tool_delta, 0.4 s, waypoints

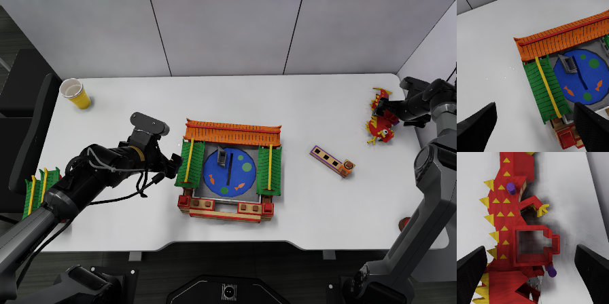R 496 806 493, -5 95 30, 95 14 -29, 96. L -169 647 297, 23 85 48, 90 -1 -43, 85. Camera 852, -2 91 42, 100 2 0

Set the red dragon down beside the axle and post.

R503494520502501499501 L500500500500500500501
